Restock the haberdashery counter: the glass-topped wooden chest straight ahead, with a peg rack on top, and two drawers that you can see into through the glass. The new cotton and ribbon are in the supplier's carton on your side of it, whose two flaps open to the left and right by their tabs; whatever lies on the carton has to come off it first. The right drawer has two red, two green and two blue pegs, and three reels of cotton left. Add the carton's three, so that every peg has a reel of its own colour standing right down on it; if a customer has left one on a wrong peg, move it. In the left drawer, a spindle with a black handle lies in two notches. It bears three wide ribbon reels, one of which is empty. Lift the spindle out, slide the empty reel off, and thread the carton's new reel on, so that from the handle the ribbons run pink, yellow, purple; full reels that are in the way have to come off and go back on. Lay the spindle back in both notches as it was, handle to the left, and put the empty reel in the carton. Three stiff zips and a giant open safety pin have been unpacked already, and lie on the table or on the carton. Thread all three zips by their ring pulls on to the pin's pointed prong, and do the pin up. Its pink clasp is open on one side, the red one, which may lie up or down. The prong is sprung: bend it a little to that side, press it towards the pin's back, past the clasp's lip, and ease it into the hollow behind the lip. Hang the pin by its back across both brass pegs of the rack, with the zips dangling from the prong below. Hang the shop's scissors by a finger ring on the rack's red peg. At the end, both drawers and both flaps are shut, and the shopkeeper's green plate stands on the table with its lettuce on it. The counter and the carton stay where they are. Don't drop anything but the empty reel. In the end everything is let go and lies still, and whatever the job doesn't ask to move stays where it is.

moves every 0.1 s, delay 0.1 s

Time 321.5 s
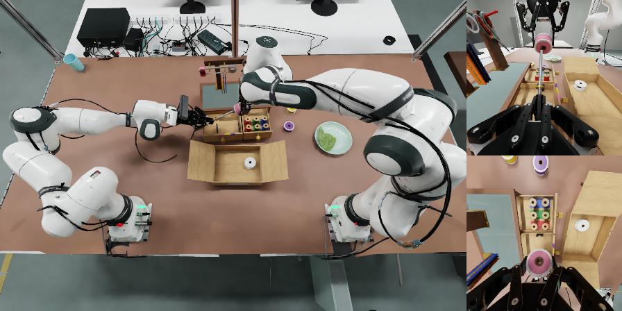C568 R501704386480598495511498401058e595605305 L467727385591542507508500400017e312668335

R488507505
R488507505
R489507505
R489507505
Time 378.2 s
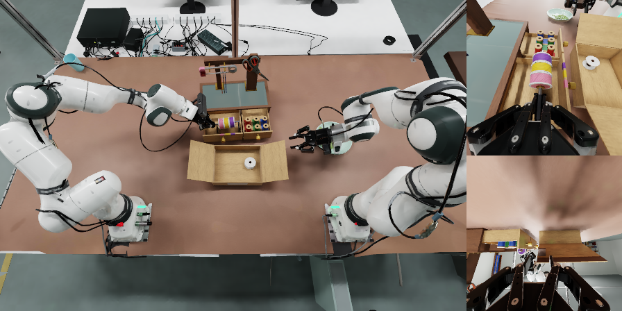C568 R562729357408539495505499400048e621597305 L466741387561579501511494401017e337635341

R505502496501503501500
R504502495
R503501495
R501499497
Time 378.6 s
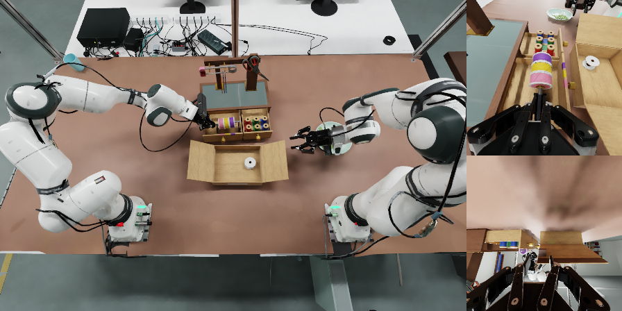C568 R564730356408538498502500400048e621597305 L466741387561579501511493401017e337635341

R499498499
R498497500
R498497501
R498497501
R499497501
R499498501
R499498501
R499498501
R499498501
R499498501
hold
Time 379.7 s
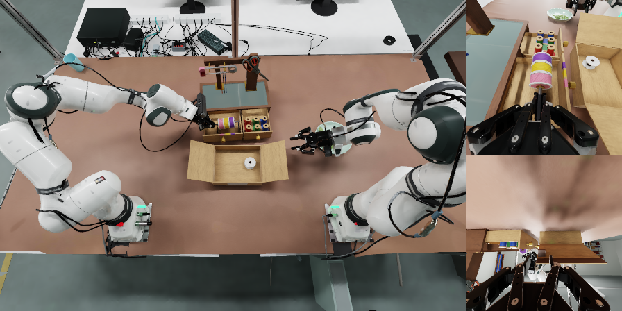C568 R564730355407538498502500400048e621597305 L466741387561579501511493401017e336635341

hold
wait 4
L501503500
L501508500
L501512500
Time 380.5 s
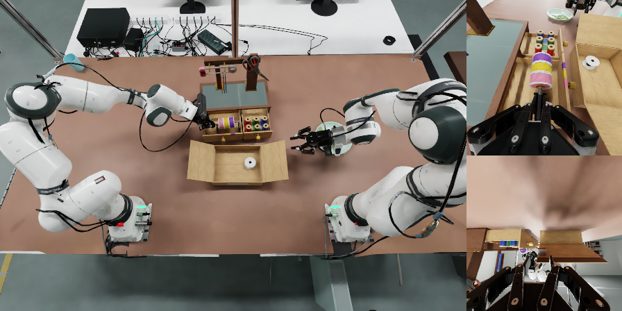C568 R563729356407537498502500400048e621597305 L466741387561579502511494401017e336635341

L501514500500500501490
L503514500
L505513500500500502490
L506513500500500503490
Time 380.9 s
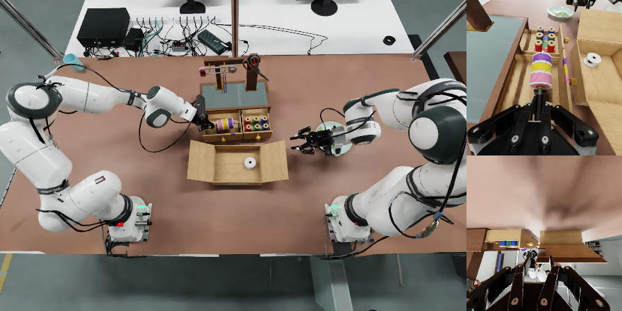C568 R563729356407537498502500400048e621597305 L465744387561579502511494401017e337635341

L506511502500500503490
L505510504499500504490
L504509506499500505490
L503509506499500506490
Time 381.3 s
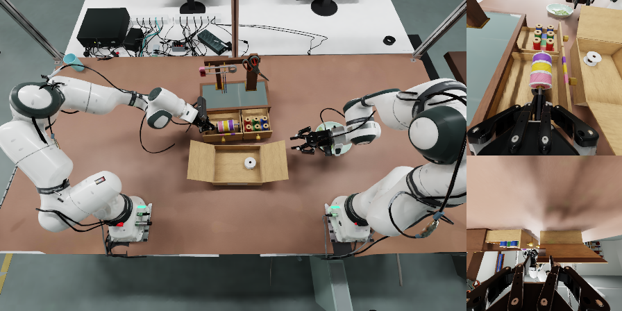C568 R564729356407538498502500400048e621597305 L465745385560580501511493401017e338636342

L503510505499500507490
L503509505499500506490
L503509504499501506490
L502508504499501506490
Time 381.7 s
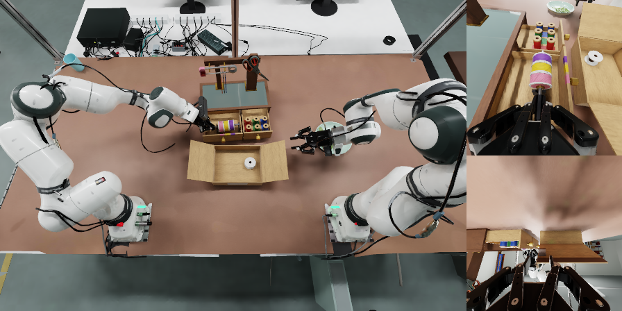C568 R564729356407538498502500400048e621597305 L466746386559581501511493401017e339636342

L502508504499500505490
L502507503499500505490
L502507503499500504490
L502506502499500504490
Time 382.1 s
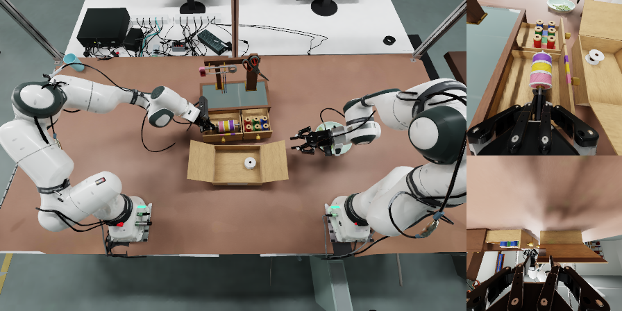C568 R564729356407538498502500400048e621597305 L466747386557582500511493401017e340636342

L501504502
L501501502
L499499502
L498499502
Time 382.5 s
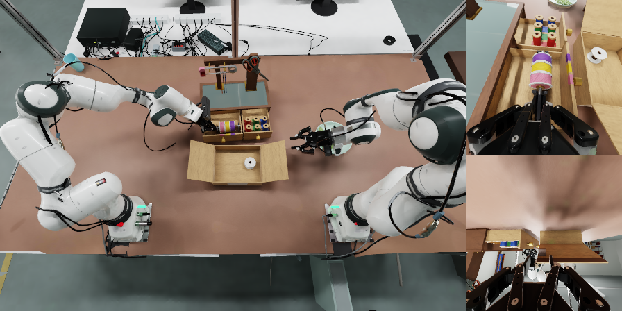C568 R564729356407538498502500400048e621597305 L467748386555584499511492401017e342635343

L498500502
L498500502
L498500502
L498500502
L498500502
L498500502
L498500502
L498500502
L498500502
L498500502
L498500501
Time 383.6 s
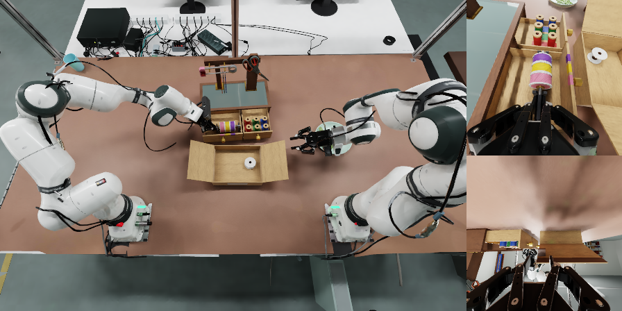C568 R563729356407538498502500400048e621597305 L467748387554584499511492401017e343635343

L498500501
hold
hold
hold
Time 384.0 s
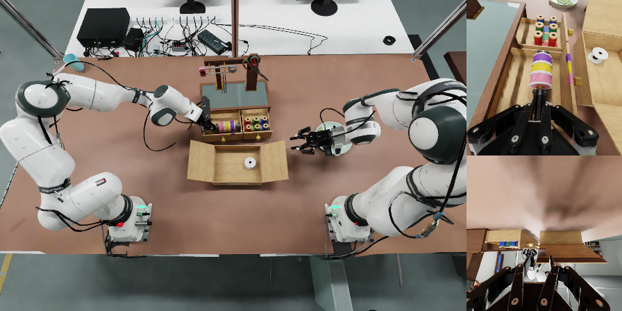C568 R563729356407538498502500400048e621597305 L466748387555584500511492401017e342635343

L501499498
L501499497
L502499497
R500500500500500500528 L502499497500501500515
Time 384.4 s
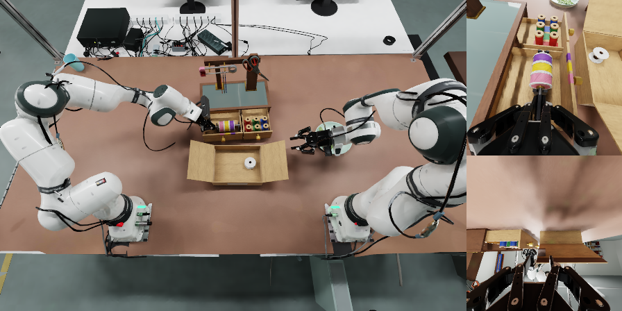C568 R563729356407538498502500400048e621597305 L466748388555584500512492401017e342635343

R500500500500500500528 L502499497500501500515
R500500500500500500528 L502499497500501500515
R500500500500500500516 L502499497500501500507
L494487497
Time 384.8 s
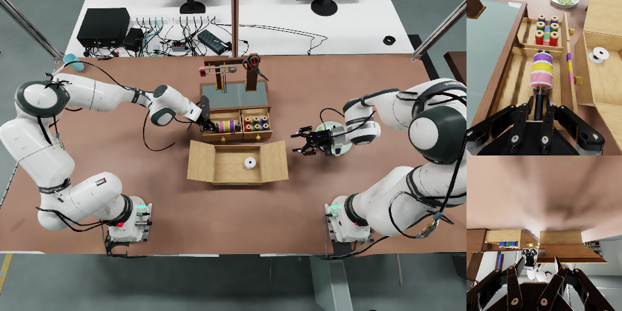C568 R563729356407538498502500400076e621597305 L466748388555584500512492401032e341634342

L486474497
L480469496
L475466494499498502500
L473467492498494505500
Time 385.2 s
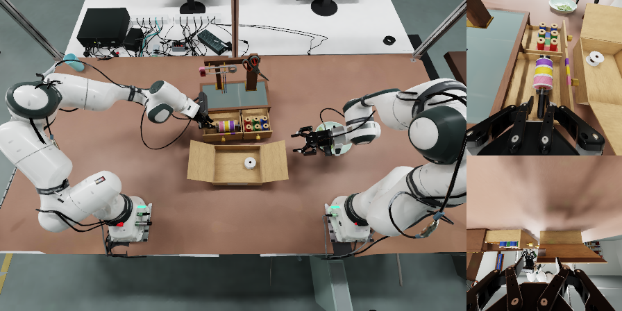C568 R563729356407538498502500400076e621597305 L463739389556583501512492401032e337632339

L479472490497488509540
R500500499 L485476489496483512540
L490480490496479515540
L491482492496477517530
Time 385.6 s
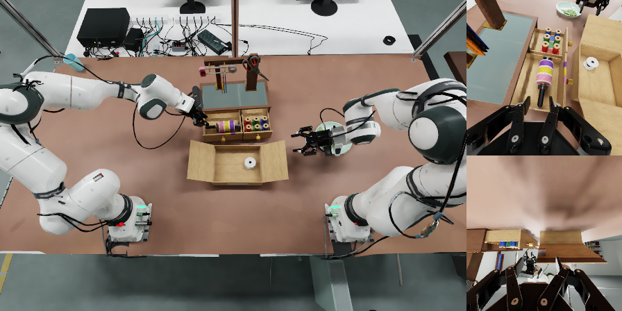C568 R563729356407538498502500400076e621597305 L459732388552585502523489403053e335625332

L490482494496476518516
L490482497496475518500
L491482498496475517500
L492481500496475516500
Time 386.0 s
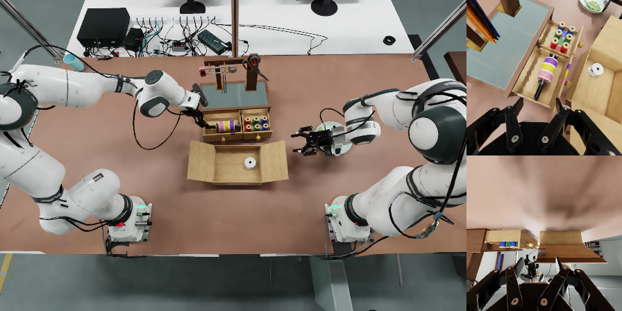C568 R563729355407538498502500400076e621597305 L457727385538592506545487412076e344613324

R500500499 L493479502495475514500
L494477504494475513500
L495475505493475512500
L496475504493475512500e529485482
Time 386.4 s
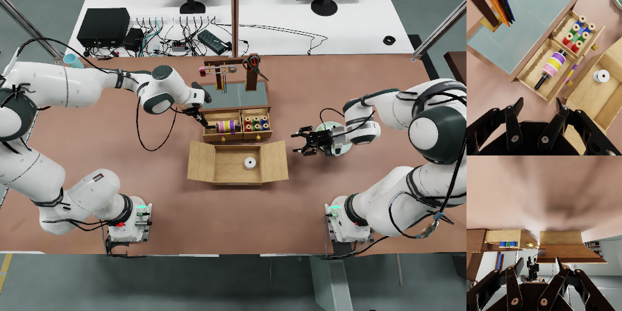C568 R563729355407538498502500400076e621597305 L454723382523597505566488426076e353605317

L497474503492476511500e527488484
R499500499 L497474502492476510500
L495474502492476509500
L494475502492475509500
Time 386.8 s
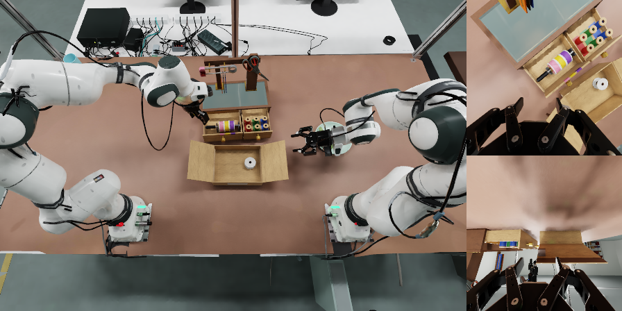C568 R563729355408538498502500400076e621597305 L452717380512599498583489445076e358602313

L492476502491475508500
L492477501490475507500
R500500500 L492479501489475506500
L491480500489475505500
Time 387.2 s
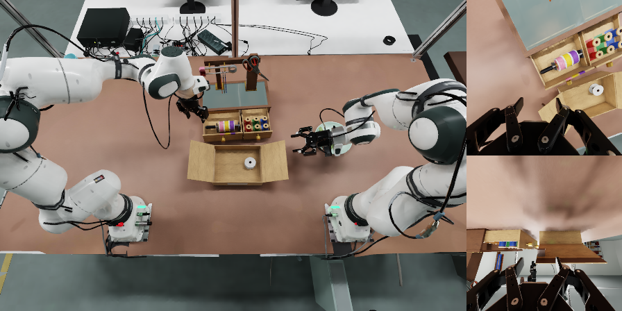C568 R563730355408538498502499400076e621597305 L449712377507599489594490467076e361601311

L491481499488475505500
R500500500 L490482497488476504500
L490483497488476503500
L489484496488476502500
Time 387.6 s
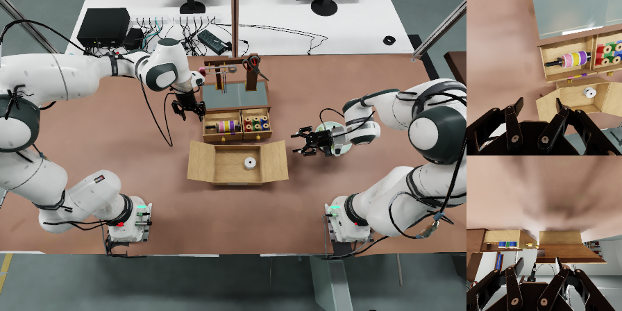C568 R563730355408538498502499400076e621597305 L446708373508596475599491495076e361601311

L486485496488475502500
L483487496488475501500
L482489496488475500500
R499500500 L483491494488476500500
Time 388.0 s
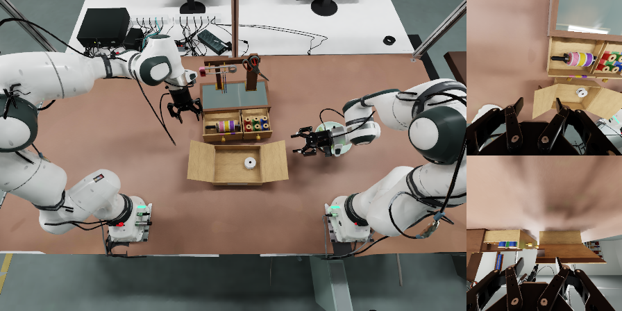C568 R563730355408538498502499400076e621597304 L443706371515593465598491517076e360600310

L482495491488476499500e503491479
L483498489488476499500e505490476
L482502489488476498500
L481504490489476499500
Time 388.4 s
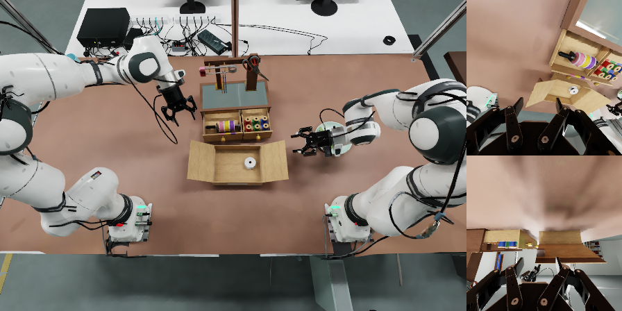C568 R563730355407538497502499400076e621597304 L439704366530585456590491544076e357599306

L482506490489476498500
L483507492490475497500
L485509494491475495500
L487510495491475494500
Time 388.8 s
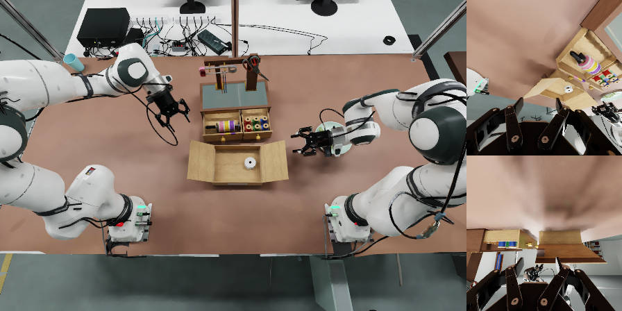C568 R563730355407538498502499400076e621597304 L435706362542578454578494562076e356597300

L490509495491475492500
L494506495491475489500
L497503495491475487500
R500501500 L499500495492475485500
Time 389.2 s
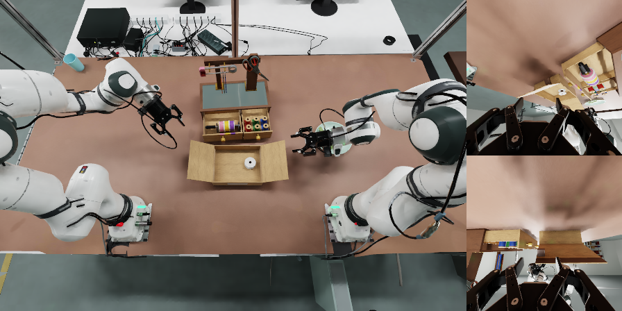C568 R563730355407538498502499400076e621597304 L430712360556572459561498579076e351597297

L500499495493476484500
L501498496494476483500
L502498497495476482500
L502499497496476481500
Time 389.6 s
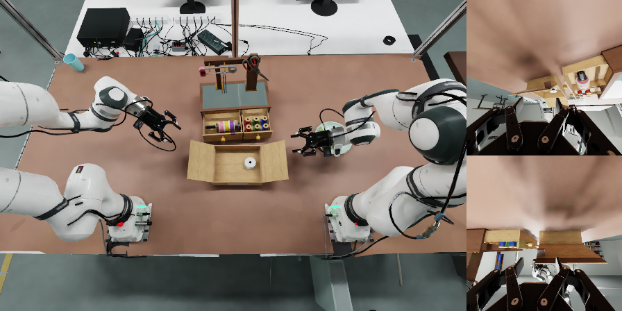C568 R563730355407538498502500400076e621597304 L427717357572563470539499592076e340599294

R500501499 L502500498497476481500
L501502498497477481500
L501511498498479482500
L501519497500481483500
